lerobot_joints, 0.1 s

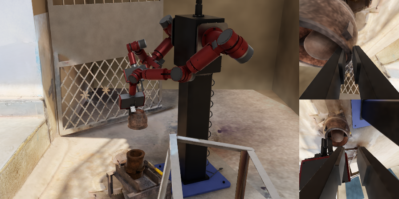R joints 142 -105 45 76 51 -100 -16, 347 -68 679, -11 45 -88, -98 12 18, 20. L joints -128 -121 142 -34 -32 63 -137, 428 -15 556, -5 -41 -91, 100 -4 -3, 10. Camera 940 1740 1308, -32 -88 -34, -94 34 0
{"right_j1.pos": 142.3, "right_j2.pos": -104.8, "right_j3.pos": 45.5, "right_j4.pos": 76.2, "right_j5.pos": 51.2, "right_j6.pos": -100.3, "right_j7.pos": -16.2, "right_grip.pos": 25, "left_j1.pos": -128.0, "left_j2.pos": -120.9, "left_j3.pos": 141.6, "left_j4.pos": -34.1, "left_j5.pos": -31.7, "left_j6.pos": 62.9, "left_j7.pos": -136.7, "left_grip.pos": 13}

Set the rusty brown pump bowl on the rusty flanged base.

{"right_j1.pos": 142.3, "right_j2.pos": -104.8, "right_j3.pos": 45.5, "right_j4.pos": 76.2, "right_j5.pos": 51.2, "right_j6.pos": -100.3, "right_j7.pos": -16.1, "right_grip.pos": 25, "left_j1.pos": -121.0, "left_j2.pos": -116.0, "left_j3.pos": 136.1, "left_j4.pos": -41.8, "left_j5.pos": -23.4, "left_j6.pos": 61.1, "left_j7.pos": -144.8, "left_grip.pos": 0}
